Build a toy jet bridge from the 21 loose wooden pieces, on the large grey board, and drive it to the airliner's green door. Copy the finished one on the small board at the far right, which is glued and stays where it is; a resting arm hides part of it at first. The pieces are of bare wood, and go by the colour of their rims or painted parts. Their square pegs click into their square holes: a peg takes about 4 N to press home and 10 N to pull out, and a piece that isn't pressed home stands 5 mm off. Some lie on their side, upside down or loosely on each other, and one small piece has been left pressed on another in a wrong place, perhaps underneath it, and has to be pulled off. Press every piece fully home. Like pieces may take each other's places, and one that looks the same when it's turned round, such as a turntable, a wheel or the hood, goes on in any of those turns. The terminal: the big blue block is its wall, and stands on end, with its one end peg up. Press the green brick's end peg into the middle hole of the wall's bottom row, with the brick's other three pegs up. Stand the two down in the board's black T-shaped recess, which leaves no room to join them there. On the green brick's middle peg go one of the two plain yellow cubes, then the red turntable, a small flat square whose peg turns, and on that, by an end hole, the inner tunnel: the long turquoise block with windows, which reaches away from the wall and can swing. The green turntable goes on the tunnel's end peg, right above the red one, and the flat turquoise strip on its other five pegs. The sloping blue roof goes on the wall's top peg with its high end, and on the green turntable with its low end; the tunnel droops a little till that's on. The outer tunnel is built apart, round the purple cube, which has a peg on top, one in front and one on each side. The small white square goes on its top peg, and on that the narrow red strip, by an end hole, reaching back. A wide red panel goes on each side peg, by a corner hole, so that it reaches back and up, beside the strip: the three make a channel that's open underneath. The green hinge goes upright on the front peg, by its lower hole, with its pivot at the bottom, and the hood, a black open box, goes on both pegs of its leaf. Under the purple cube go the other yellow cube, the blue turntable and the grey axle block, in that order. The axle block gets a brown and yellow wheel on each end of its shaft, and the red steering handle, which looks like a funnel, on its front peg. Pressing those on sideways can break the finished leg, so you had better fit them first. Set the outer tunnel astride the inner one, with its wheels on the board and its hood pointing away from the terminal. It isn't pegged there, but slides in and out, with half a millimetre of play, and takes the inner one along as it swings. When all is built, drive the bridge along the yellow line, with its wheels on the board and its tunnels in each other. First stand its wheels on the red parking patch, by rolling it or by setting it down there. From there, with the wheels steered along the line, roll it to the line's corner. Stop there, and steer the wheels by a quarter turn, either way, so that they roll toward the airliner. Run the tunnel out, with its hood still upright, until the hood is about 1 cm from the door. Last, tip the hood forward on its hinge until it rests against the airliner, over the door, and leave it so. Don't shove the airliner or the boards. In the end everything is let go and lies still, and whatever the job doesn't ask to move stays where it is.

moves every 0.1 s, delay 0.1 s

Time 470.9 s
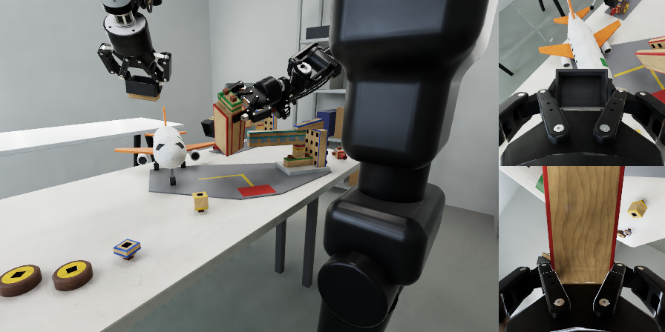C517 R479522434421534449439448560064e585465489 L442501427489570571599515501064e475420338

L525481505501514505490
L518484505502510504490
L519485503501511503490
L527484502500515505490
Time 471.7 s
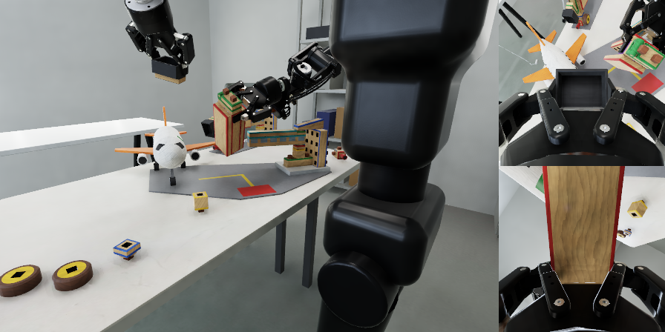C517 R479522434421534449439448560064e585465489 L461493428505570572592525469064e478416335

L523494504501510504490
L531497504499513505490
L527497505499511504490
L527500506499511504490
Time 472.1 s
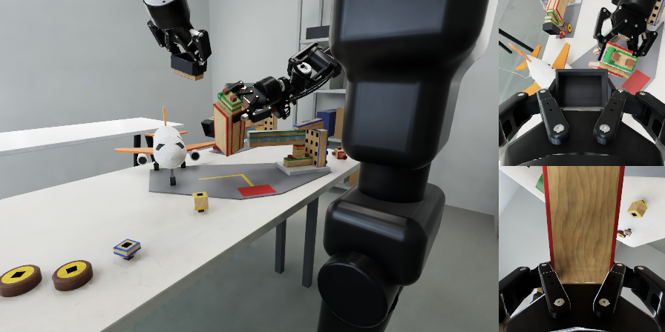C517 R479522434421534449439448560064e585465489 L471491429512570570585529456064e479414335

L532504507499512504490
L533504507499512504490
L528506507499510504490
L525506508499508503490
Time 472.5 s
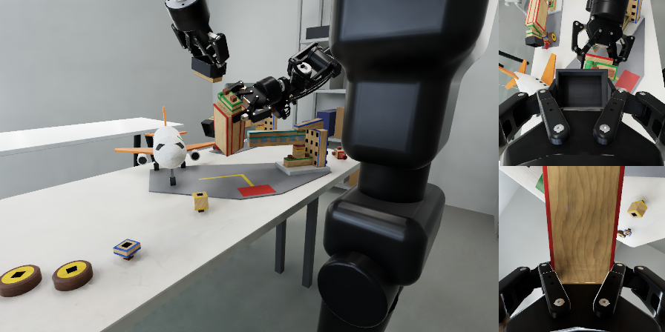C517 R479522434421534449439448560064e585465489 L482494431518572567576533444064e480412339

L522506507499507503490
L518505505499506502490
L515504504499505502490
L510503503500504501490
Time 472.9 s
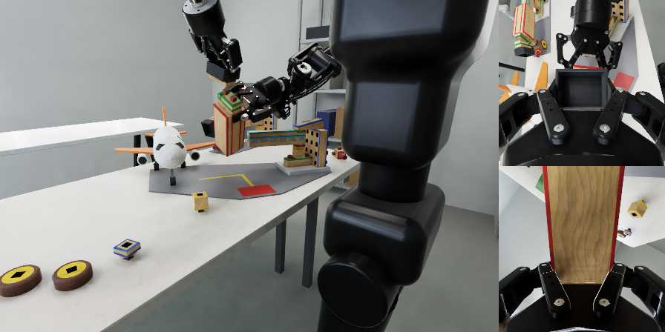C517 R479522434421534449439448560064e585465489 L490496433520574564570535437064e481411343

L507504503
L505505503500502501490
L506505503
L507505503500502500490
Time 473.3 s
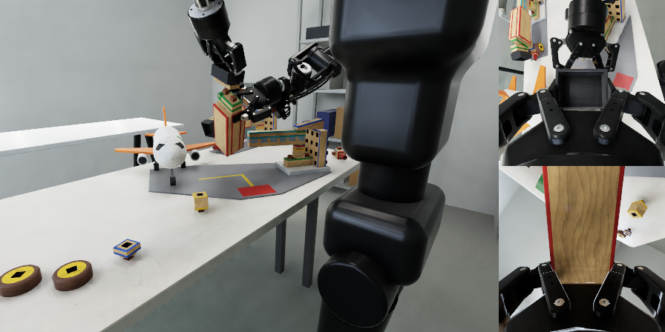C517 R479522434421534449439448560064e585465489 L492498434521574563568536436064e481411345

L507505502500502500490
L506504502500502501490
L504502501
L502501501
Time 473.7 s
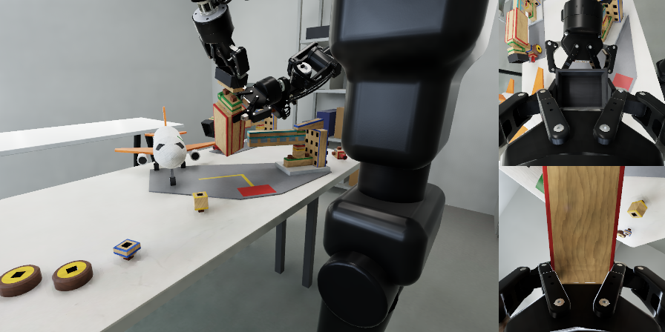C517 R479522434421534449439448560064e585465489 L493499434522575563566536434064e481411347

hold
hold
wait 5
R501499499 L500501500
R501498499499500500490
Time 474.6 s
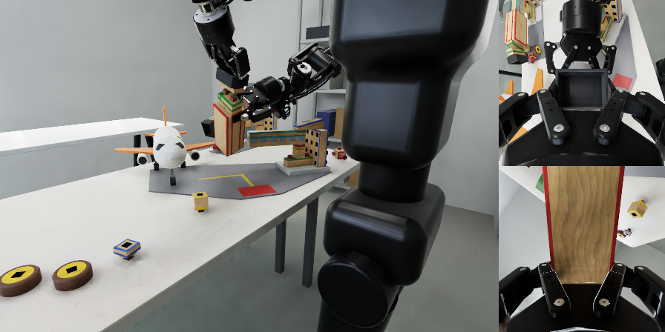C517 R479522434421534449439448560064e585465489 L494500434522575563566536434064e481411347

R500497499 L500503500
R500497499 L500504501
R501497500 L499503499
R501497502 L499502497
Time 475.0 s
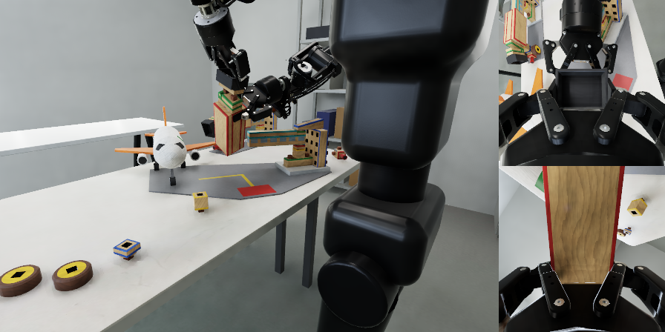C517 R479521434421534449439449560064e585464489 L494500435522574563566536434064e481412347

R500496502 L499503495
R500495503 L499503494
R500496501498500499490 L499503495501500501490
R501497498496501498490 L499502497503499503490
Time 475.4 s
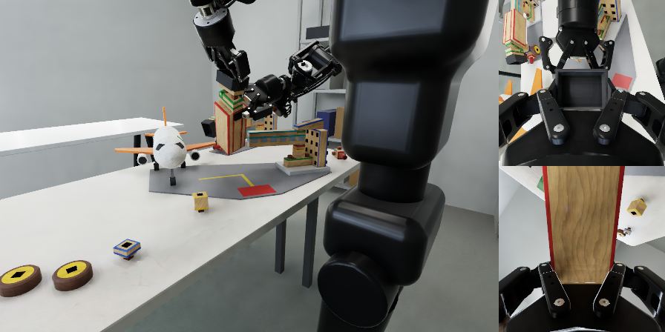C517 R480520435422534448438451561064e586464490 L494501434521573565565539435064e480412346

R501498498496501498490 L499503497503499503490
R501499499496501498490 L499503497502499502490
R501499499497501499490 L498503498502499501490
R501500499498501499490 L498503498501499501490
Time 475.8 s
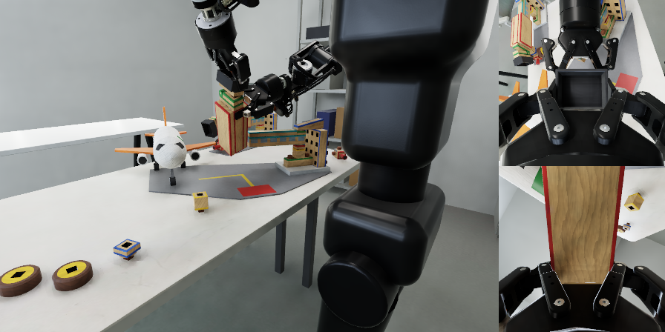C517 R480520434422534448438455564064e586464490 L494501434519571568564543436064e480412345

R500500498497500501490 L498502498501500499490
R499499497496498503490 L497502498502501497490
R498499496496497504490 L496502498503501496490
R497499496497497504490 L496503497503501497490
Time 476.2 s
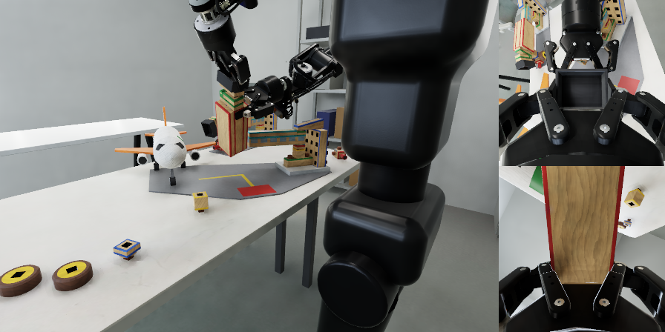C517 R480520434422529445438456565064e586466489 L494501434523568570564543437064e479414344

R497500496496498504490 L497503497503501497490
R497500496496498504490 L497503498503501496490
R498500496498499502490 L498503499
R498500496 L499502499
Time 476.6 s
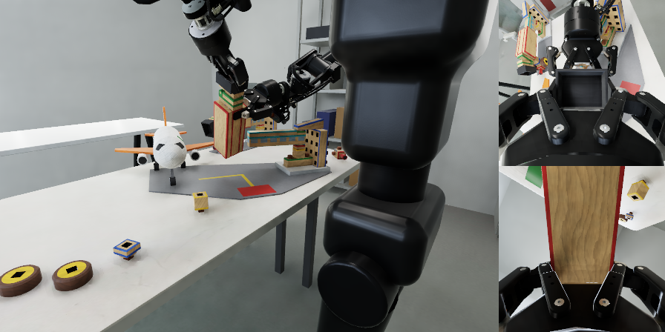C517 R479520432422524442438456565064e585468488 L494501434527564572565543437064e477416343

R498499497
R499498497
R499498497
R499498497
R500498498
R500498498
R500498498
R500499498
R500499499
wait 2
R500497497 L500501500
R499495496499499501490
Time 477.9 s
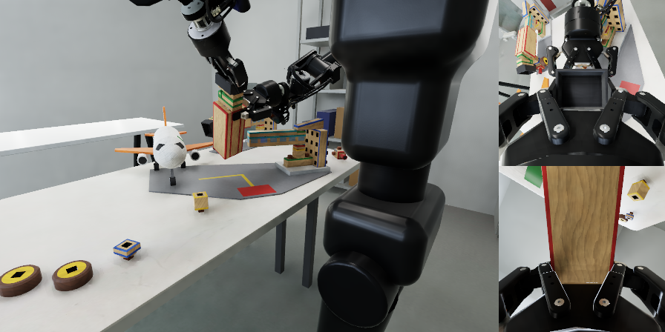C517 R479519432422524442438456565064e585469488 L493501433527564572565543437064e477416343

R499493494499498502490 L499502500499500500490
R499492493498497502490 L499503500
R499493494499498502490 L499504500500501500490
R499494495499499501490 L499503500
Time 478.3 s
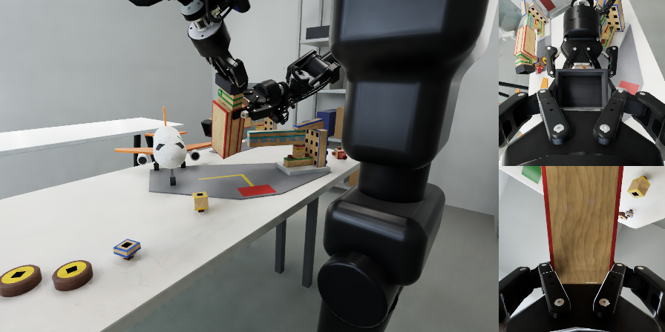C517 R478519431422523441438456565064e585469488 L493502433528564572565543437064e477416343

R500494495498499500490 L499503500499499502490
R500493495499500500490 L499502500
R500493496501500501490 L499502500498499501490
R499492496501499503490 L499502500498499499490
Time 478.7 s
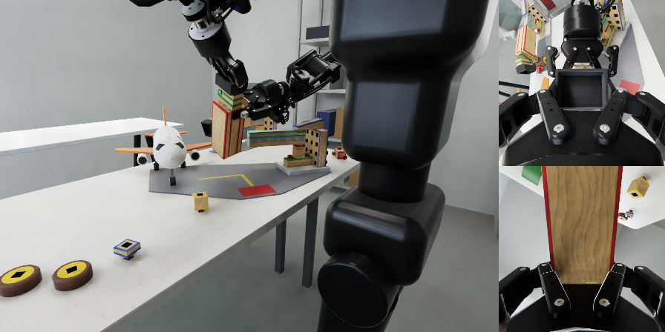C517 R478519431422524442438456565064e585469488 L493502433526565572565543437064e477416343

R499493496500498503490 L499502500498500498490
R499493495498498502490 L499502499499500500490
R500494495 L499504499500500501490
R500495495 L499504498
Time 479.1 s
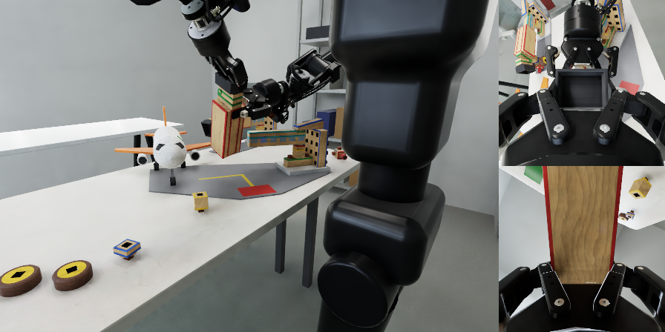C517 R478518431422523442438456565064e585469488 L493502434527565572565543437064e477416343

R500494495 L499503498
R500494495 L499503498
R500494495 L499503498
R500494495 L499503499
R500495495 L499503499
R500495495 L499503499
R500495495 L499503499
R500495495 L499503498
R500495495 L499503498
R500495495 L499503499
R500495495 L499503499
R500495495 L499503499
R500498498500500500490 L500502500
R501501501 L500501502500500500490
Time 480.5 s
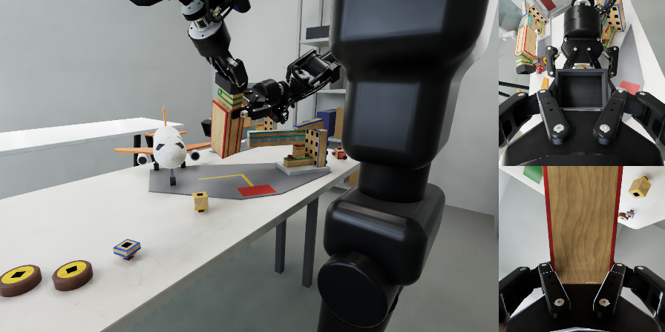C517 R478519431422523442438456565064e584469488 L493502434527564572565543437064e477416344

L500501502500500500520
L500501501500500500520
L496492490500500500517
R501507505502501497490 L491481479
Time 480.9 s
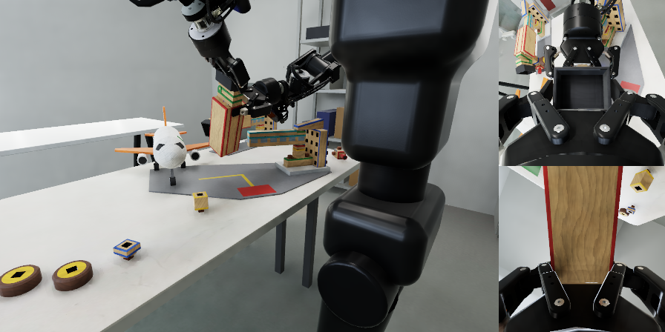C517 R478517430422521441438455565064e584469488 L494501432528565571565542436082e477416341

R501506504 L488478479
R500503503 L488483488501492495500
R500502502 L489488494501486490500
R500502502 L491493497501485488500
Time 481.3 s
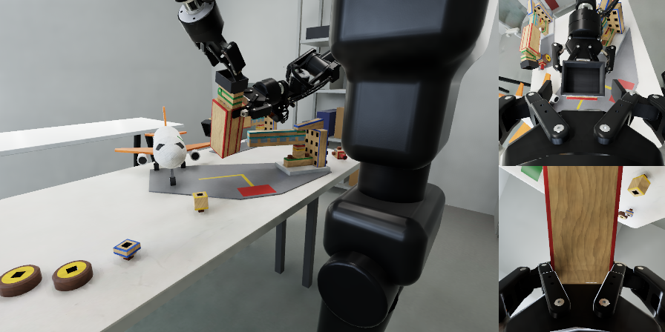C517 R478518430423523441438456565064e584468488 L489494427525562574574537444082e479415333

L492496500500485488500
L493500501499485487500
L494501501499485487500
L494501500499485487500
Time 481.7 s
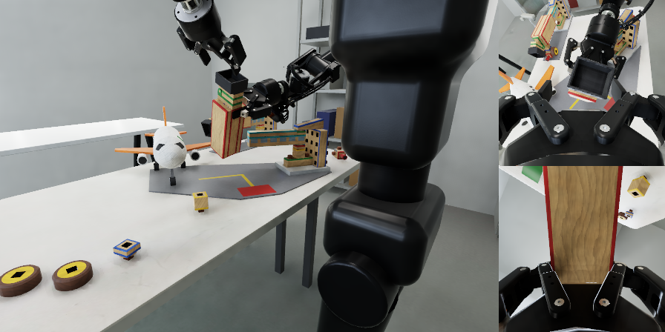C517 R478518431422524441438456565064e584468488 L486492428519559579591520464082e478417329

L494501500499486486500
L494502499498487486500
L494502499497487486500
L495501499498487486500
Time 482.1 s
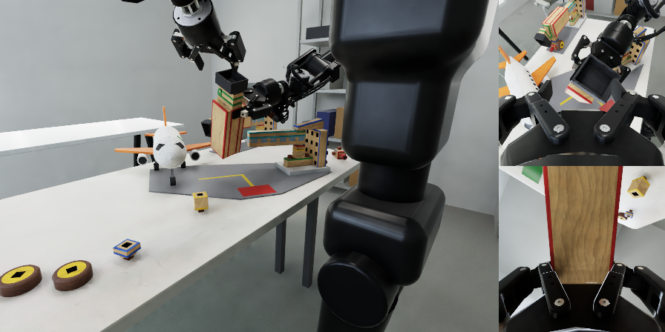C517 R478518431422524442438456565064e584468488 L484492429516558580598502480082e478418327

L495502499498487486500
L496503499497488485500
L496502499497488485500
L496501498497488485500e498507494
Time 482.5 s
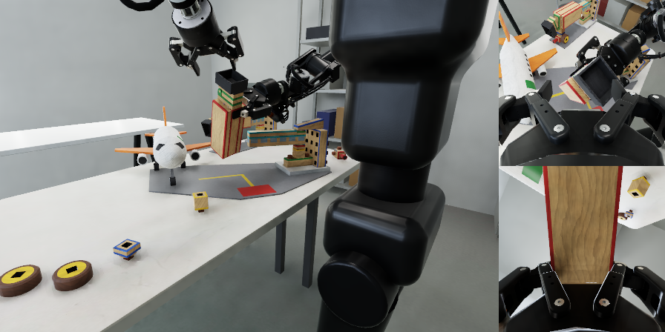C517 R478518431422524442438456565064e584468488 L481493429514558580598480498082e477419326

L496502498497489485500
R500500499 L497502498497490484500
R500500499500499501490 L497502498497490484500
R503500495506494502490 L497501498497490484500
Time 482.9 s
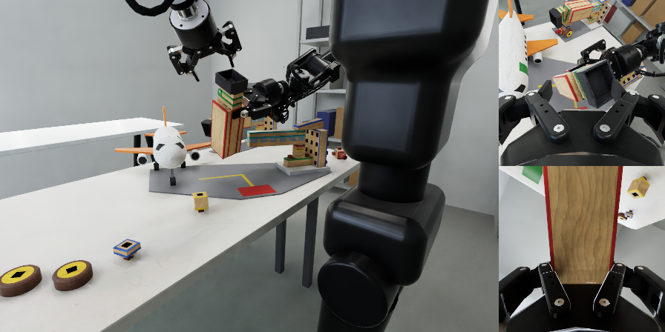C517 R478518431423524441438456564064e584467488 L480494428515559579590458514082e477421325

R505502491512490503490 L498501498497490483500
R505501490514488503490 L498501498498491483500
R505501491515488503490 L498501498498491483500
R505500492515489504490 L500504503498492485500
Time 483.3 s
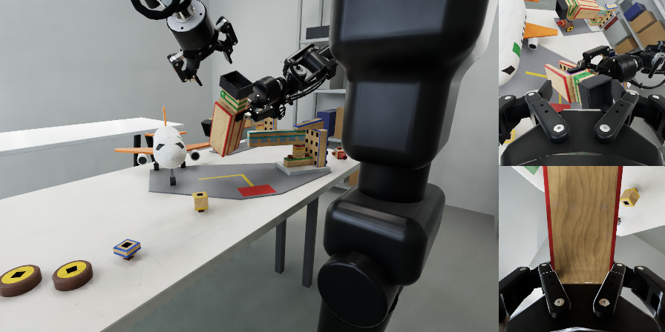C517 R481520428431533436431443544064e582464488 L479494427519558579574438527082e476422325

R505501493515489504490 L502507509498494487500
R505502493515489503490 L502506507498497492500
R504501494515489503490 L500503502
R504501494516489504490
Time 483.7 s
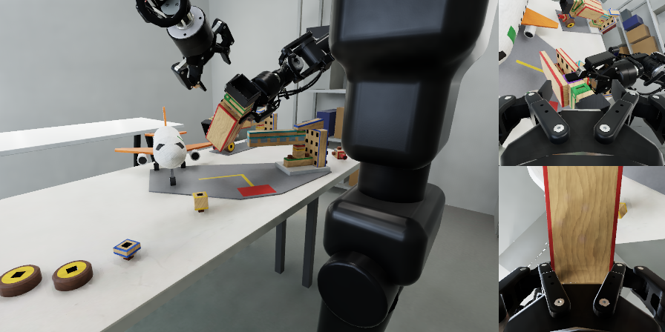C517 R484522427439545434429433520064e579458488 L479496430522557579564430533082e475423327

R505501495516490505490
R505501495515490505490
R503500496515490505490
R502500498515491505490
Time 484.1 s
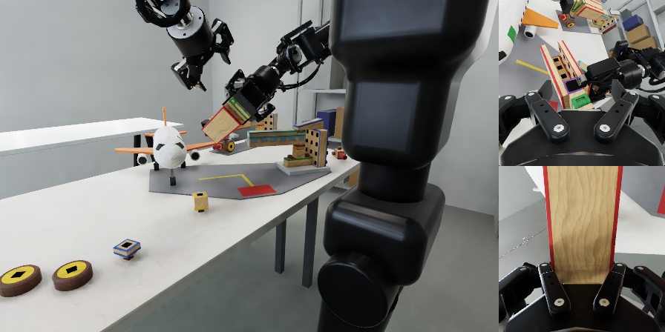C517 R486523427445557439433426491064e577452487 L479496430521557579564431533082e475423327

R503500497515491506490
R503501498516491506490
R502500498516491507490
R501499499515491507490
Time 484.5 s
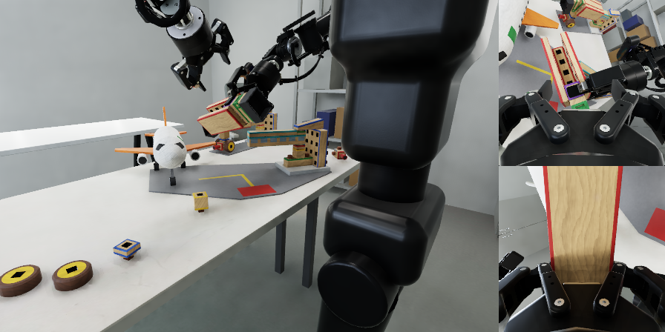C517 R486524427447565445441426469064e575447486 L479496430521557579564431533082e475423327

R501499499515491507490
R500498499515491508490
R500497499515491508490e499493498
R500497499514492508490e499494498
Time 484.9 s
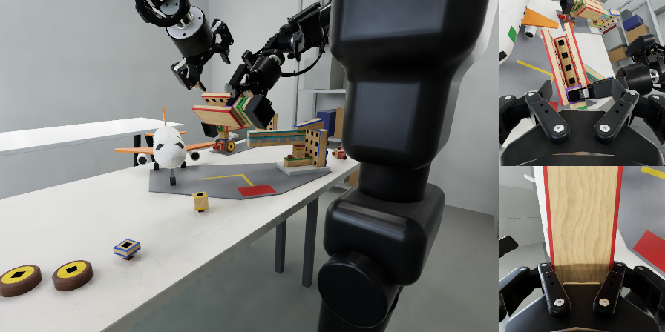C517 R487524429446571454454430446064e574443484 L479496430521557579564431533082e475423328

R499496499514492509490
R499495500514492509490
R499495500514492509490
R499495500514491509490
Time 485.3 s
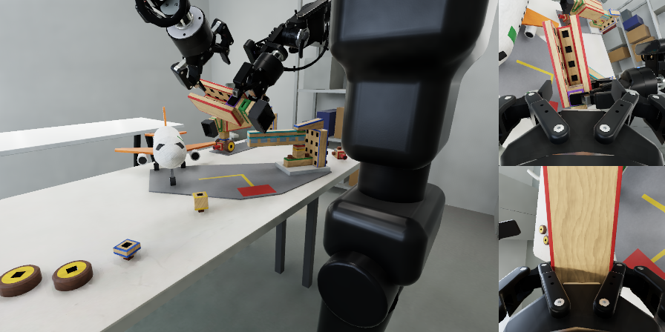C517 R485522430442572463469438428064e573439483 L479496430521557579564431533082e475423328

R499496500514491510490
R498495499514492510490
R498494498513492510490
R498493497513492511490
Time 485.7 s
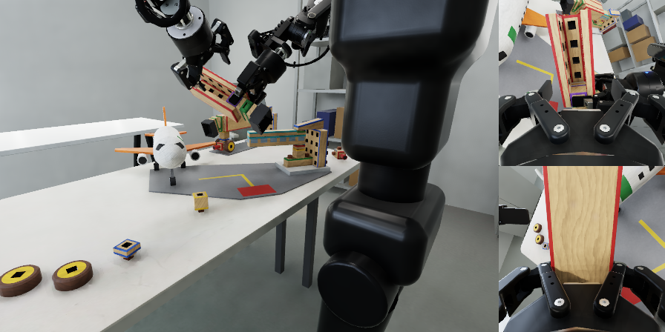C517 R484519431434570471488453413064e573435482 L479496430521557579564431533082e475423328

R498493498513492511490
R500496497508494506490
R500499498502498502490
hold
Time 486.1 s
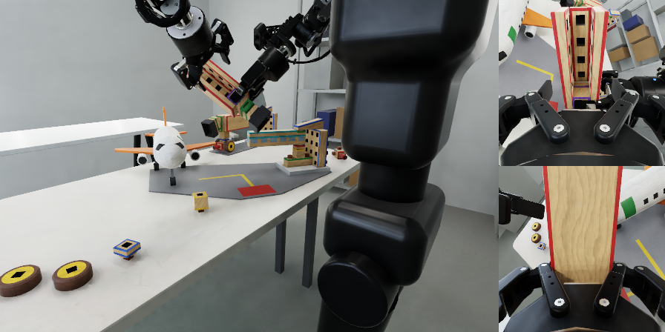C517 R483517430431567473497460408064e572434481 L479496430521557579564431533082e475423328

hold
hold
hold
L502505507
L504509513
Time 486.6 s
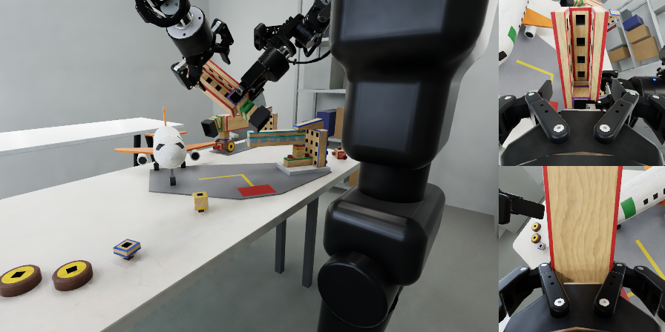C517 R483517430431567473497460408064e572434481 L479496431521557579564430533082e474423329

L505509511
L504508509
L502507508
L502506507
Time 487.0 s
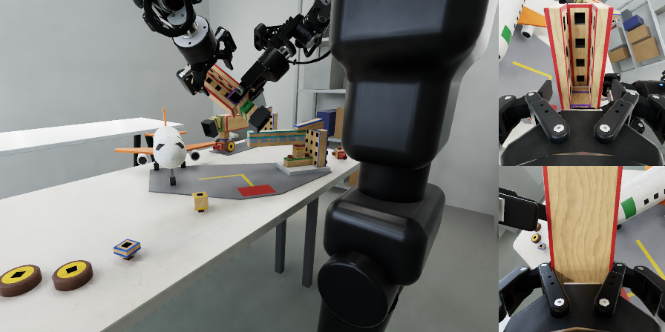C517 R483517430431567473497460408064e572434481 L481499435522557579564430533082e473424334

L502505506
L501503505
L501503504
L501503505
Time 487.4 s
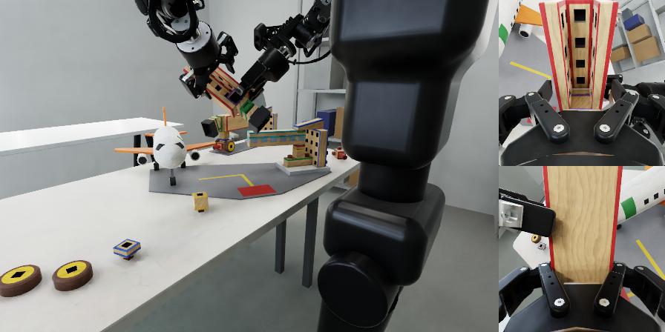C517 R483517430431567473497460408064e572434481 L481501437522557579564430533082e472425337

L501504506
L501503504500501500460
L500501501500501500460
L500500500500500500460
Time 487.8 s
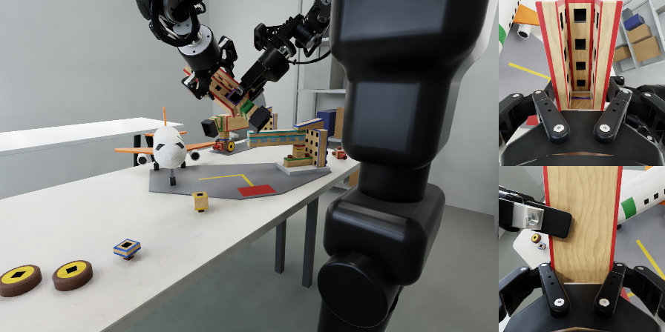C517 R483517430431567473497460408064e572434481 L481502438522557579564431533064e472426339

L501499500500500500460
L501499500500500500460
L501499500500500500460
hold
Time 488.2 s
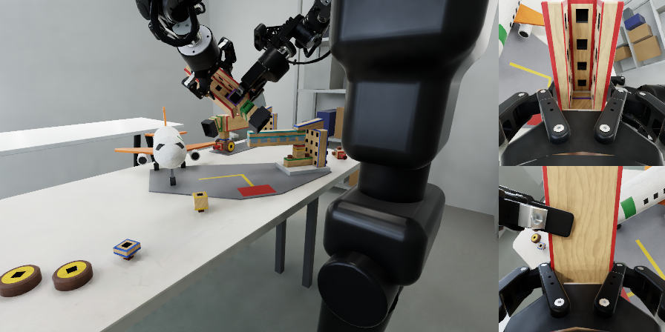C517 R483517430431567473497460408064e572434481 L481502438522558579564431533064e472425339

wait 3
R500499500501500500520
R499499500501500500520
R510489504500500500517 L500500500501504505490
R522482510 L499500500502507510490
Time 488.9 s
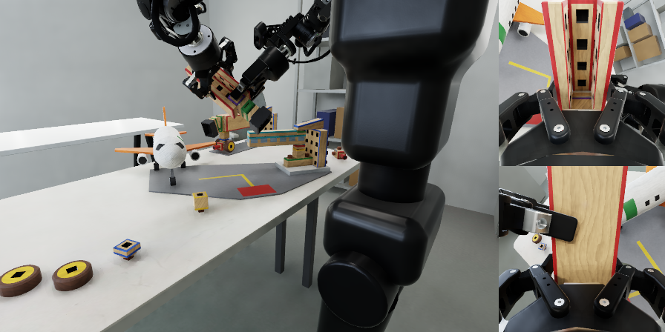C517 R485515430431567472498460408082e574432482 L483502438523558578566432531064e472425339

R521481512 L498500500502506510490
R521485517498504497500 L498500500503506511490
R525488522495506493500 L499500500504507512490
R520489522496506494500 L500501500503506510490
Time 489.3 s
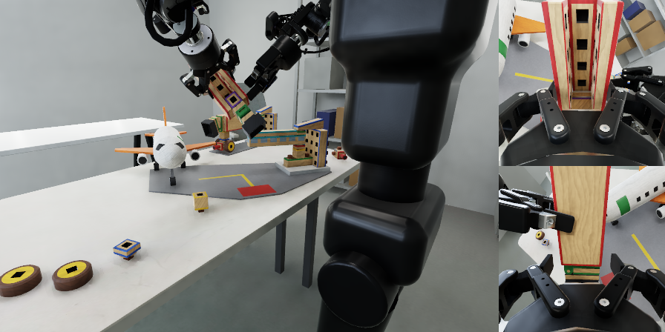C517 R494509435433569472493457410082e584428485 L483502438521558579579443521064e472425339

R516495521493508493500 L500501500503507511490
R516502521490511491500 L500500499504509514490
R515505521489512490500 L500500499505510515490
R515507519489512489500 L500500499505510515490
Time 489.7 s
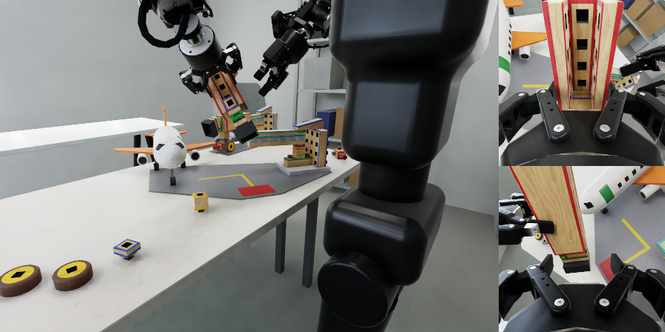C517 R501508442438573471477447418082e593426487 L484502437520557580590458507064e472424339

R513507516489512489500 L500500500505510515490
R512507514488512489500 L500499500505510515490
R511508510488511490500 L500499499505510515490
R510508509488511490500 L501499499505510515490
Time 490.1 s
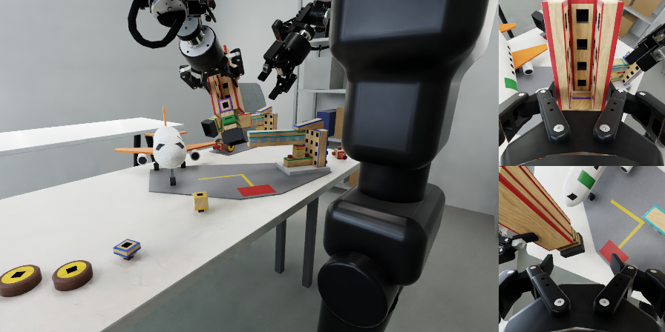C517 R506511446444576467457439434082e597427488 L485502436521555581597478491064e473423340

R509507505487511490500 L501499500505511514490
R507506504487511490500 L501499500506511514490
R506506503487510490500 L500500499506511514490
R504506502487510491500 L501500499505511514490
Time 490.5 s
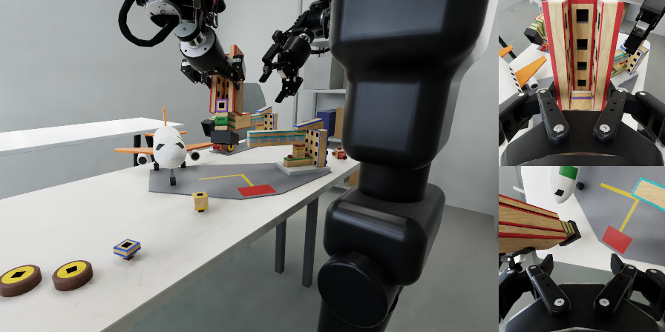C517 R509513446448576460440435454082e598429489 L488502435523553581596499473064e473423341

R503505501486511492500 L500499499505511514490
R503504499486510491500 L500499500506511514490e499503497
R502502499486510492500 L500500499506511514490e498504496
R500501499486510493500e501509503 L500499499506511513490
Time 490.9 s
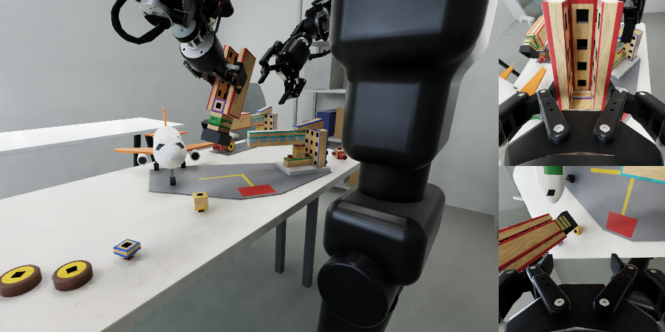C517 R509513444449572452428434477082e598431490 L490503434527552581588520457064e473423341

R498501498485510493500 L501499498506512513490
R496498498485510493500 L501500498505512513490
R494498498485510494500 L500500500503506508490
R492498497485510495500 L498499501501501503490e497507492
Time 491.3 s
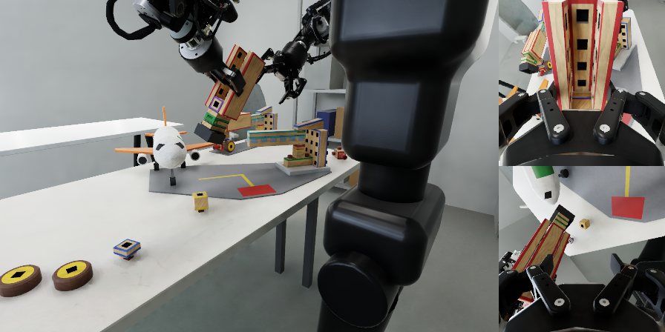C517 R507512443448565445421439503082e598434491 L491503433531551580577536447064e473424341

R490499496485510495500 Le496508490
R488498495484510495500 L497499500
R486499496484510496500 L497500500
R484500496485510496500 L498500501
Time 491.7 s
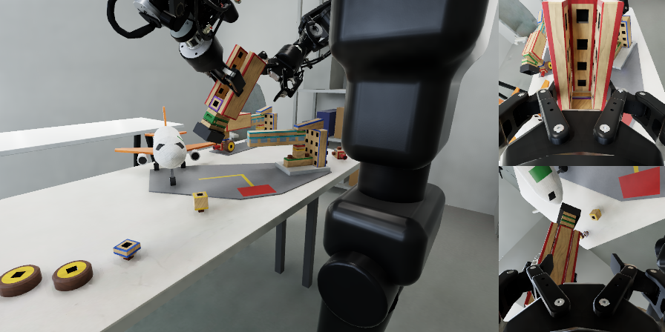C517 R502510441442555440420447528082e595438492 L491503432531552580576536447064e472425339

R481500495485510497500 L498499501
R482500495486509497500 Le498506494
R488502496491506498500 Le498506494
R491503496495503499500
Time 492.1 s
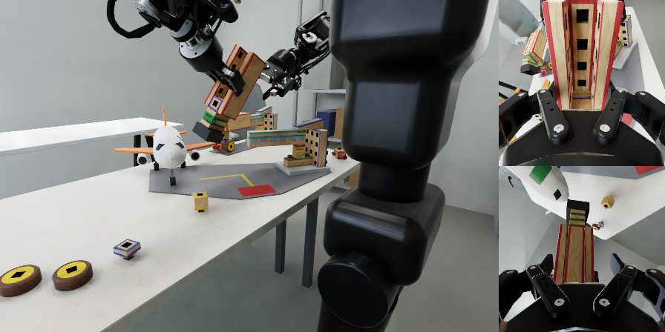C517 R495509439436546438423456547082e592442492 L491503433531551580576537447064e472426338

R491503495496503499500
R492503495496502499500
R494503495497501499500
R494503496497501499500
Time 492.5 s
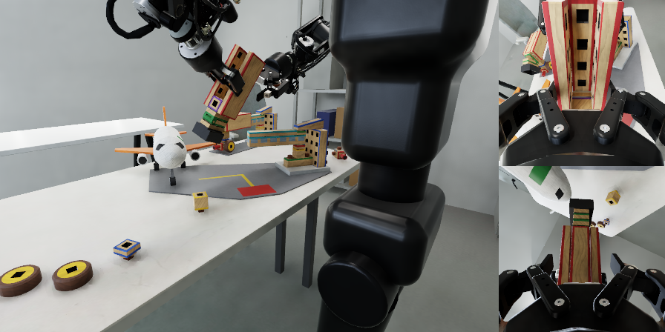C517 R491510438434543438425459551082e589445491 L491503433531551580576537447064e472426338

R494503496497502500500
R494503497497502500500
R496503497 Le498505495
R498501498 Le498505496
